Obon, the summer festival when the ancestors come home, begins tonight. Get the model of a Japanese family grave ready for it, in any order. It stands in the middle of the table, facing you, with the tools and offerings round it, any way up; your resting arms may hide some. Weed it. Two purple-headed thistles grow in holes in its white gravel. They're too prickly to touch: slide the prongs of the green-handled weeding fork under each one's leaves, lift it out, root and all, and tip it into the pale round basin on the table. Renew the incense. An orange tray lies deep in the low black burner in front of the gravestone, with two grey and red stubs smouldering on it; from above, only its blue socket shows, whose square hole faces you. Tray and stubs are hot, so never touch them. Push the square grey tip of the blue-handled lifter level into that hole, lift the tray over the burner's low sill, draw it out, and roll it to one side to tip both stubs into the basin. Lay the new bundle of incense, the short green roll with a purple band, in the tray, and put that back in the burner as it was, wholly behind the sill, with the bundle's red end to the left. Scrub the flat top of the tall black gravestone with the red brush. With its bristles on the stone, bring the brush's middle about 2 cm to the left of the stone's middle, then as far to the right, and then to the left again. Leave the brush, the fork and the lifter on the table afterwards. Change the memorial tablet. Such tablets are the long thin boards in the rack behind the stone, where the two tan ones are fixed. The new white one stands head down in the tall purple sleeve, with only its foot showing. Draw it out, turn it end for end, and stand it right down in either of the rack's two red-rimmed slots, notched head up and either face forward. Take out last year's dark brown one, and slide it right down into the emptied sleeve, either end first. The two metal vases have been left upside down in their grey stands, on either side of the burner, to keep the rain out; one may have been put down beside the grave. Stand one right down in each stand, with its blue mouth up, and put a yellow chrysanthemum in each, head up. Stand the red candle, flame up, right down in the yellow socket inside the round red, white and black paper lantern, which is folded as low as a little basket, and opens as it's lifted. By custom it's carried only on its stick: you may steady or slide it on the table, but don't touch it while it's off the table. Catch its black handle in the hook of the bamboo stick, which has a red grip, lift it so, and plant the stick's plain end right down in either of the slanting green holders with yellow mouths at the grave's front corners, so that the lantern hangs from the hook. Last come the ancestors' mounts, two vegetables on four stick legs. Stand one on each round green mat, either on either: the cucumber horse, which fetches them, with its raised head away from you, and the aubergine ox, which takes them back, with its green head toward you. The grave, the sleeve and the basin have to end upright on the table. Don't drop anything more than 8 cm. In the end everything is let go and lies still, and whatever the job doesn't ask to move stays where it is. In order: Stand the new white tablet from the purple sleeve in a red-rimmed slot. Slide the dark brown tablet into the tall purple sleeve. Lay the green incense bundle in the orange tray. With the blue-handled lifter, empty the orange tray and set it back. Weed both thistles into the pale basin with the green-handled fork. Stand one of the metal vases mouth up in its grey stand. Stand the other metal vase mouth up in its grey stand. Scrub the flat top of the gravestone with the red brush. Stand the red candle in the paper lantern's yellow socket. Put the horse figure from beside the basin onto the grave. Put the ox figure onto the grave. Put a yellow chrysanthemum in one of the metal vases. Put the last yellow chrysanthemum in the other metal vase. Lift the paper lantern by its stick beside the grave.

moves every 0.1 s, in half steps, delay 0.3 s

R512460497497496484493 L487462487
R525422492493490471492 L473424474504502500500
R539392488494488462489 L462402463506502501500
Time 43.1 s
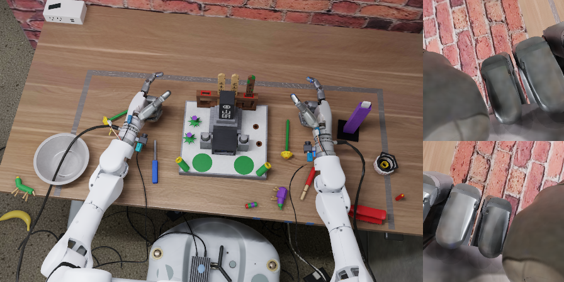C568 R567795412425477562449460424094e590776264 L466800416592484536476548584095e410777279

R539400488492488463493 L460408460506502501500
R537416486490486463490 L455418452504502502500
R539422486492486463493 L449422449504502502500
R539436488495490466489 L451438450504502504500
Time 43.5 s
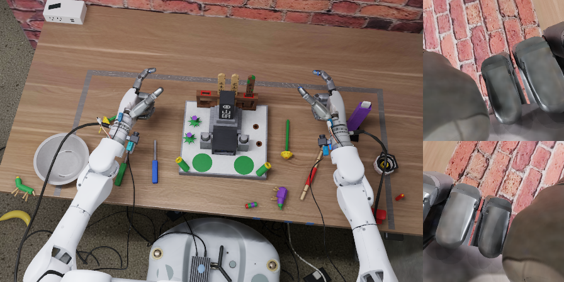C568 R573780410418496557447466422080e602768261 L460785410592483534477546586095e402773273

R537446490495490470493 L455450454
R531460491494492474500 L460460458502502502500
R533464493496492474493 L458462456504502502500
R531468491496492474493 L455464454504502502500
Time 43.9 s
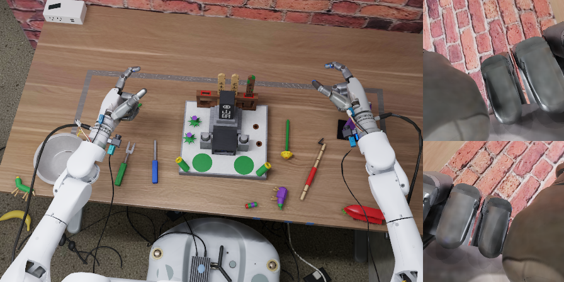C568 R581768407415520549447474419064e614754259 L450771400593483533477543587095e390765263

R533472493494492474500 L456468456
R535476493494492474493 L453472454504502502500
R537476492496492474492 L451474450506502501500
R539484492496494476500 L451480452
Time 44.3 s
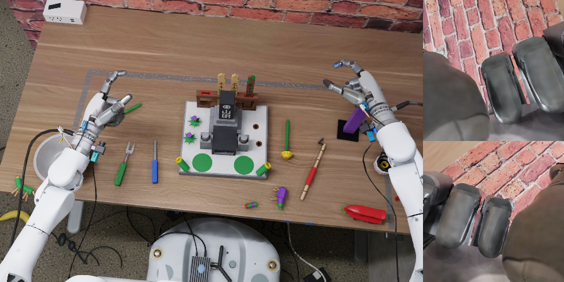C568 R586763406417535543448479417056e619745260 L442764393593483531478541588095e385759255

R537490492494494474493 L449484453504502502500
R537494492494492474493e503486508 L447484449506504503500
R537494492494492476500e501496510 L445488453
R542496494494492474493 L465496473
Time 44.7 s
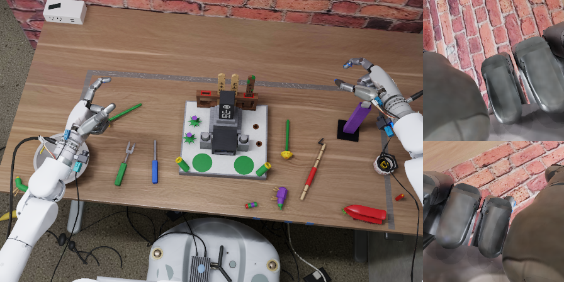C568 R592761404422551537450485415044e622737261 L434759384594482528480538590095e382754247

R547502491493490469492 L485500491
R551510489493490465489
R549516489492490463493e499492514
R545526490493488465500e496504516
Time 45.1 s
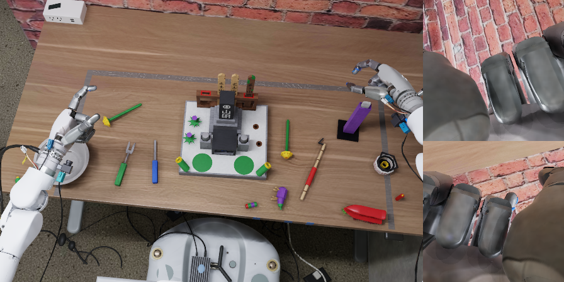C568 R600762401432567528453490412032e622734263 L427758378594483528480536591095e381751242

R537530492493488469500
R535538493491490469500
R527536493491490473500
R522528494494492478500
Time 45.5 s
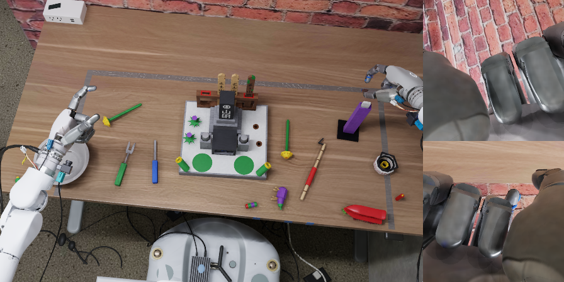C568 R610768399452586518459496409024e623732265 L427758378594483528480536591095e381751241

R516524497496494482500e493516509
R512522497497496486500e493522507
R506520497497496492500
R506518497497496492500
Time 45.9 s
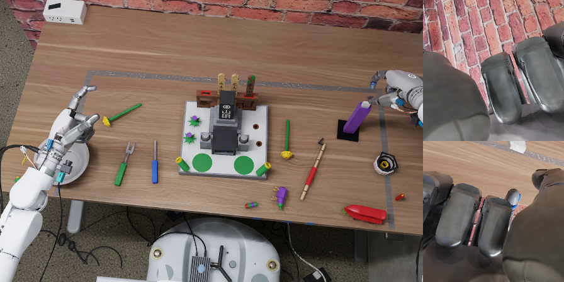C568 R615774398466593512464499407024e622732267 L427758378594483528480536591095e381751241

R506516497497498492500
R504514500497498492500
R504514498497496492500
R502512500499496494500e494516505
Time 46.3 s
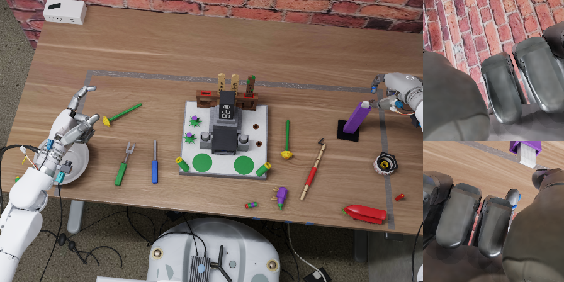C568 R616777397470595510465499406024e621734268 L427758378594483528480536591095e381751241

R504508500e494516503
R498504500
hold
hold
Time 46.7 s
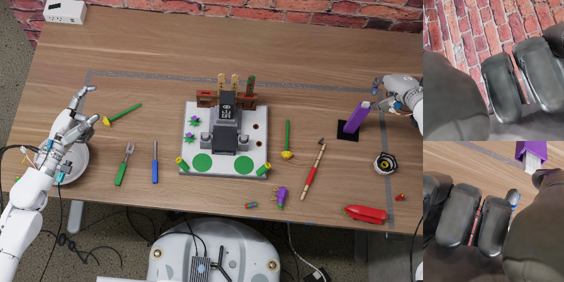C568 R617779397474596509467500406024e621735269 L427758378594483528480536591095e381751241

hold
R498516500500494498500
R494532503498488498500
R492538505498486500500
R493534507500488502500
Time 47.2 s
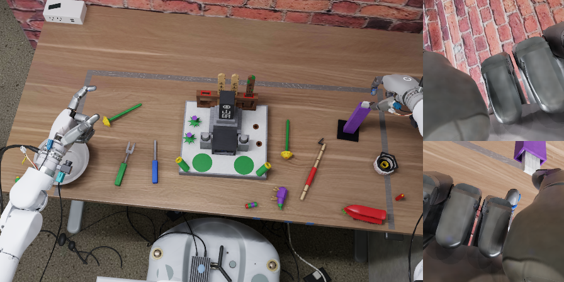C568 R617780397474596509468500405024e620736270 L427758378594483528480536591095e381751241

R497524506500492500500
R496520504500494500500
R496514504
R498512502
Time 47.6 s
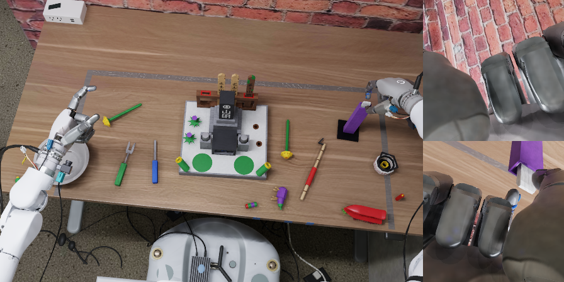C568 R615787398474596505476499403024e619738272 L427758378594483528480536591095e381751241

R498506500500500500494
R498502500500500500494
R498502500500500500490
R498502500500500500491
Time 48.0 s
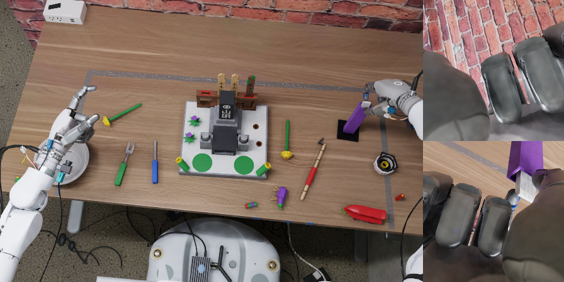C568 R615789398474596505478499402020e618739273 L427758378594483528480536591095e381751241

R498502500500500500494
hold
hold
hold
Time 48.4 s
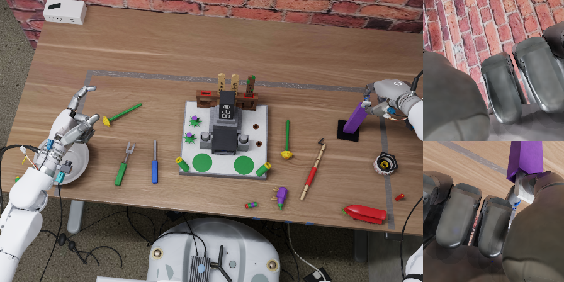C568 R615789398474596505478499403005e618739273 L427758378594483528480536591095e381751241

hold
R500490500
R500480502
R500464502
R502452504
R504442504
R504438504
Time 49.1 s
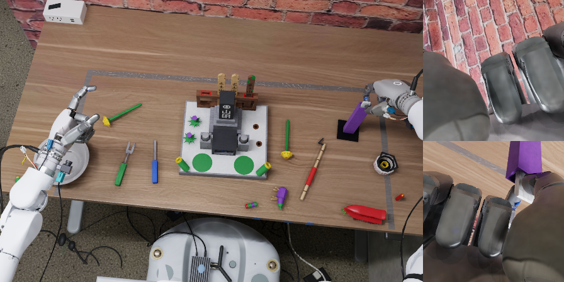C568 R614788398474596504478498402005e619738273 L427758378594483528480536591095e381751241

R502436504
R502436504
R502436504
R505434506
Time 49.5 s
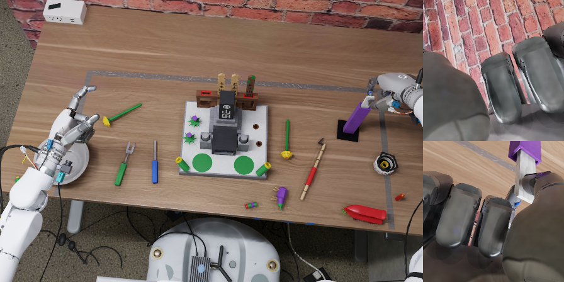C568 R614778398474596504478498402005e619735274 L427758378594483528480536591095e381751241

R505434506
R502434504
R502436504
R502436504
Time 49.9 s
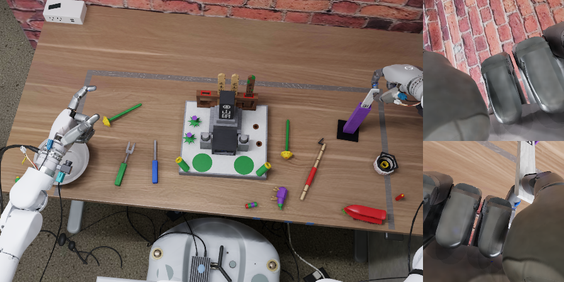C568 R614768398474596504478498402005e620732275 L427758378594483528480536591095e381751241

R502436504
R502438504
R502438504
R502438504
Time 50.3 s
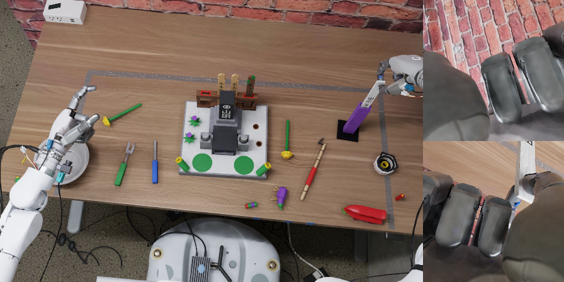C568 R615756398474596504478498402005e620729278 L427758378594483528480536591095e381751241

R502438504
R502438504
R502458504
R502478502e504484500
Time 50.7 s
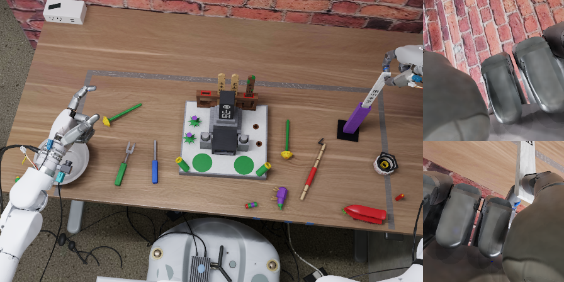C568 R614747398474596504478498402005e620726280 L427758378594483528480536591095e381751241

R504496500e504490496
R506496499
R504494500
R504494500
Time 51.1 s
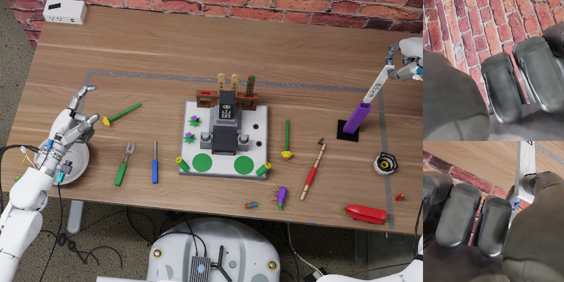C568 R614742399473596505478499402005e620723281 L427758378594483528480536591095e381751241

R504496500
R504496500
R504496500
R504496500
R504496500
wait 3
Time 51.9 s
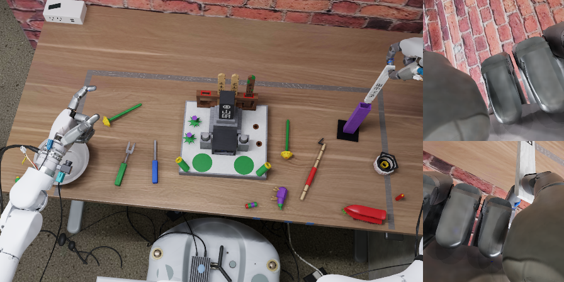C568 R615742399474596505478499402005e620723281 L427758378594483528480536591095e381751241

hold
R481500494500502516500
R463500487499504530500
R456508482497506536500
R452512480495506537500
R450516479495506537500
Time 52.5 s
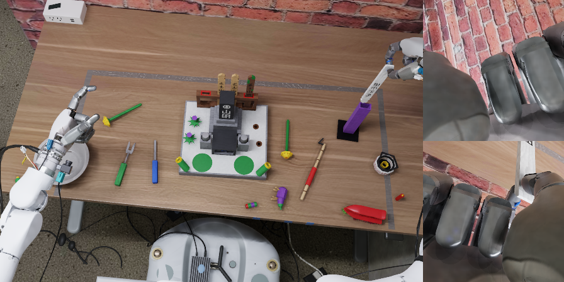C568 R611740398463593506477497403005e621724279 L427758378594483528480536591095e381751241

R444516477495506537500
R439518476495506537500e506522459
R437520474495504537500e504528459
R435524472493504535500
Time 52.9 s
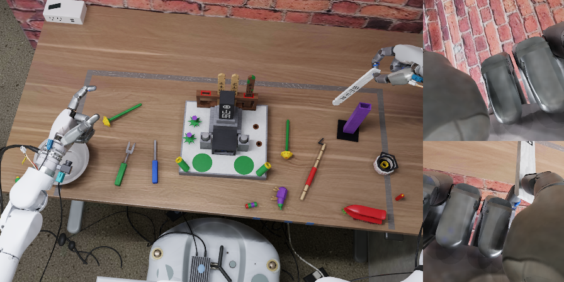C568 R601741394440580507475489404005e621729274 L427758378594483528480536591095e381751241

R431526472493506537500
R431526472495504535500 L530502501492504499485
R435526472495504533500 L560504502482506498485
R452522478496504524500 L560502500484508500495
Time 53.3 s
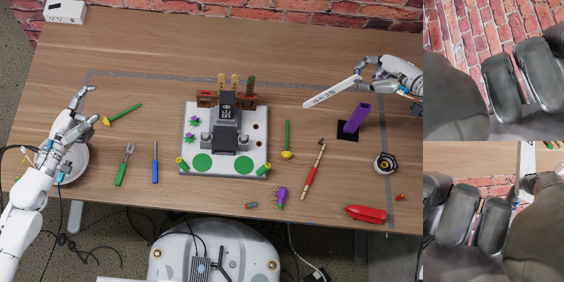C568 R588742390421561508475480405005e622735266 L427758378594483528480536591095e380751242

R452520478496502522500 L559500484484510500479
R444518477497504528500 L562502472482508498478
R448518479496502524500 L555502471484508500492
R452520478496502522500 L556506473490508497486
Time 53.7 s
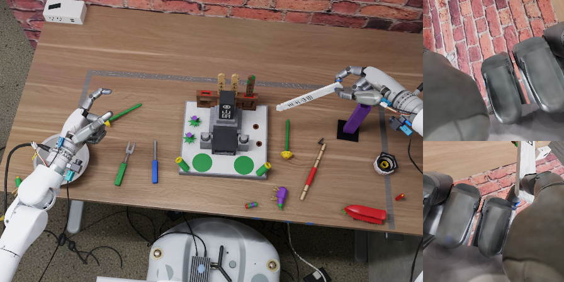C568 R576744386410543510477474406005e619744260 L439758377595484525485548587061e379747241

R450516481498504526500 L562510472494506497484
R448518479498502526500 L563514470493506495494
R450522479496502526500 L568516477495506494491
R450518481496504526500 L571516487500506496489
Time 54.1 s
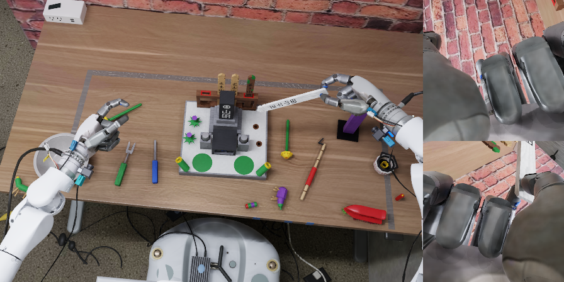C568 R567747382404527512480469407005e616753255 L450759371596483522490554584041e378746241

R450518479496504524500 L573512489502506496500
R450520479496502526500 L574506495503506494495
R450520479496502526500 L578506499505504493494
R452520480496504526500 L576504501506504495500
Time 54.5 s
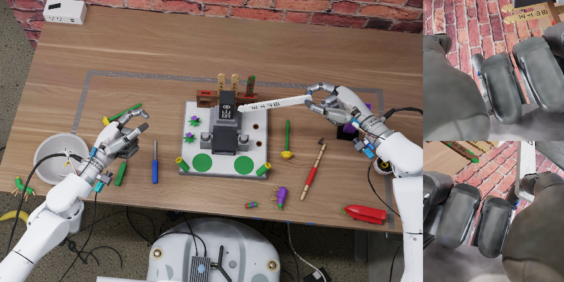C568 R558749379401510514483464408005e610762250 L463762369596481519494554584028e380750243

R452520480498502526500 L577502503505504493500
R452522480499502528500 L577498505507504493500
R454522482496502526500 L575498505506504495500
R456522482496502526500 L575494507508504495500
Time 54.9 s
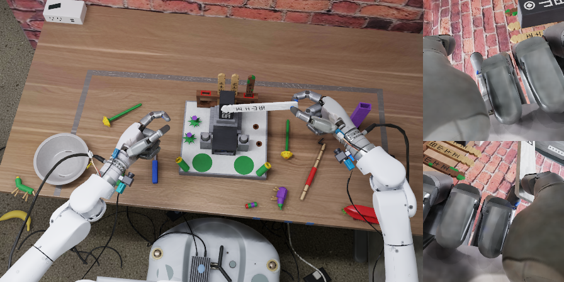C568 R551752376402494517487461409005e603769245 L475763369596478516497551586024e383757248

R458520484498504526500 L575490509508504495500
R462520483498504524500 L569490508506504495500
R473514487498500516500 L543494506
R479512490497500514500 L535494505504502498500
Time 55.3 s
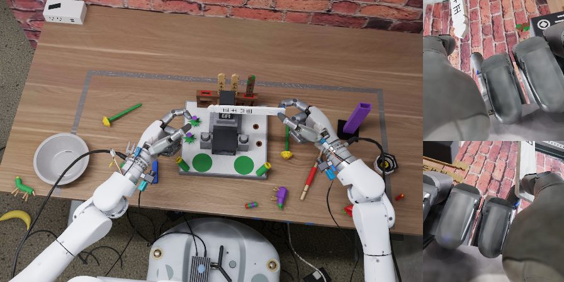C568 R542756374405475520492458409005e594776240 L491762370596473512501546589024e390766254

R483510494499502514500 L533494507
R483516494497502512500 L535494505504502498500
R485514493497502510500 L528494503
R487508495499500508500 L522496504
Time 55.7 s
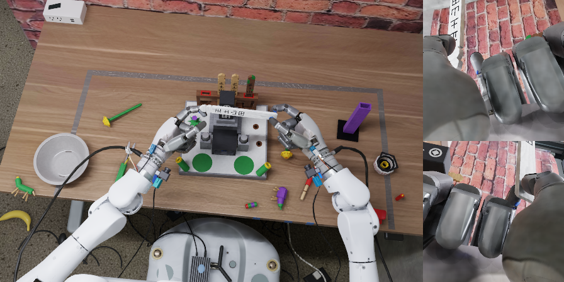C568 R539758372408467520495457410005e589779237 L497760371595472511503544590024e394770258

R489508495499500508500 L518496504502500498500
R492508497499500506500 L516496502
R491508495499500506500 L516498502
R492506497499500506500 L516498502502500500500
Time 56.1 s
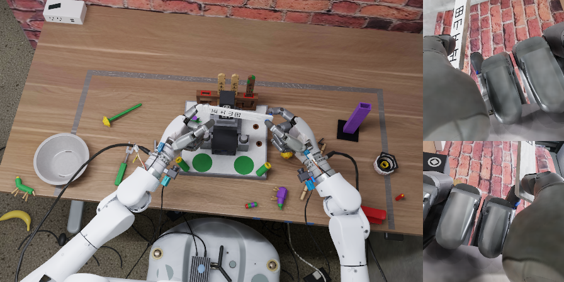C568 R537759371410462521497456410005e585781236 L502759372595470510504543590024e398773260

R492506497499500506500 L514498503
R494506497 L508500501
R496504498
hold
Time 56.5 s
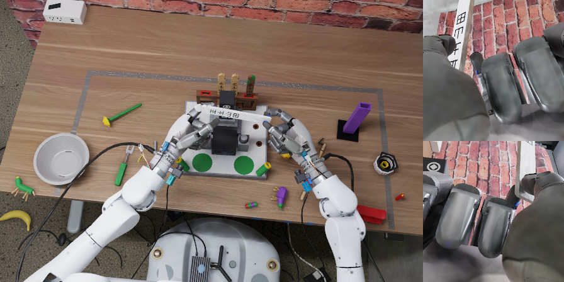C568 R535760371412459522498456410005e583782235 L504758372595469509505542591024e400774261

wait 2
L514498501
L526494502
L524492500
L520492500
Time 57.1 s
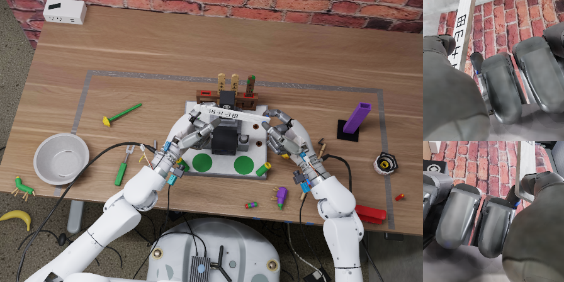C568 R535760371412458522499456410005e583782235 L505759372595470510504542591024e401775262

L520494500
L520494500502502498500
L514494499
L510496501
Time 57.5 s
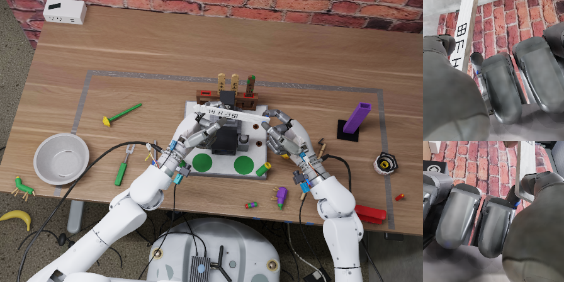C568 R535760371412458522499456410005e583782235 L510758372595470510504542591024e403776263

L512496501
L512498501
L510498501
L510498501
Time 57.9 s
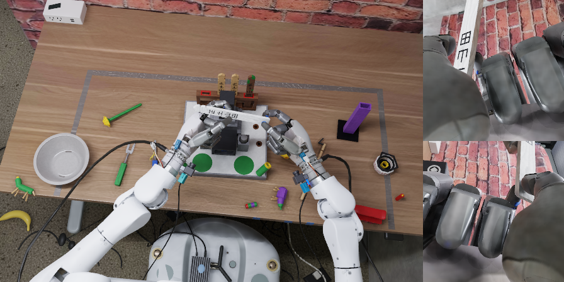C568 R535760371412458522499456410005e583782235 L512757372595469508505541591024e405777264

L506498501500498500494
L504500500500500500494
L502500500500500500490
L500500500500500500491
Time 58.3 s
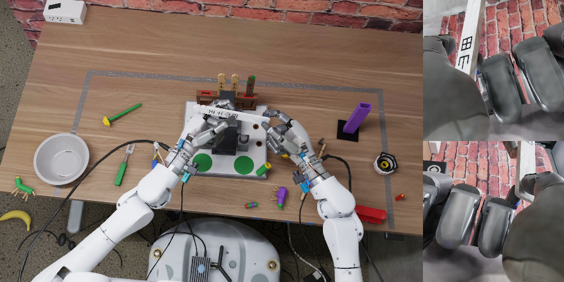C568 R535760371412458522499456410005e583782235 L514756373595469509505541591018e406778265

L500500500500500500494
hold
hold
hold
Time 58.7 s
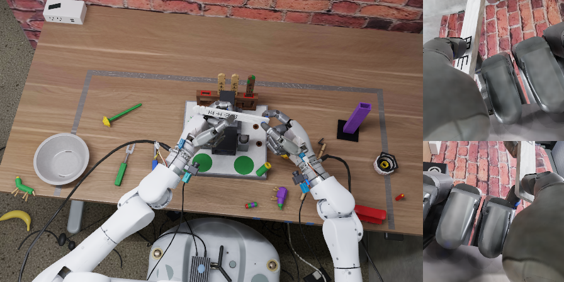C568 R535761371412458522499456410005e583782235 L514756373595469509505541591005e406778265

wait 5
R502500500500502500520
R502500500500502500520
R500498498502500500511
R496498496
R494500497
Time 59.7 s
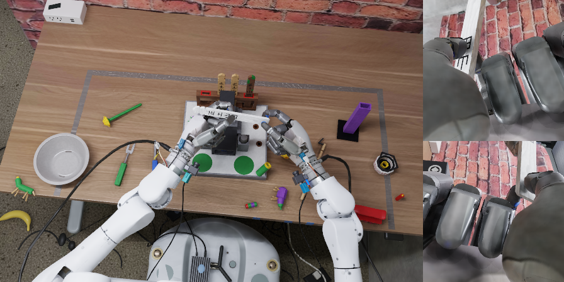C568 R536761371412458523497455410018e583782235 L514756373595469509505541591005e406778265

R496502498
R496500498
R513508493
R527516489
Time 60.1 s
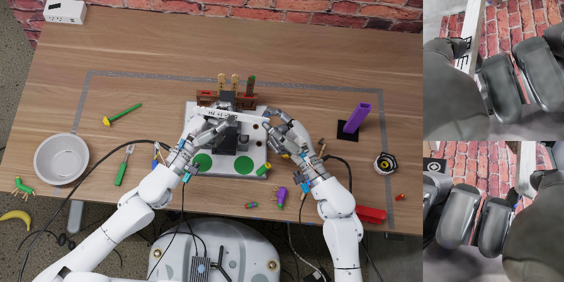C568 R536760371412458523497456410019e583782234 L514756373595469509505541591005e406778265

R533520489
R517514492
R511510493
R511510493
R515512493
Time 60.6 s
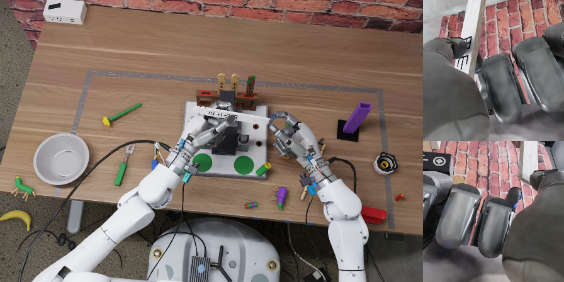C568 R541763370412458523497456410019e584781233 L514756373595469509505541591005e406778265

R513512493
R511510493
R510510495
R510508495
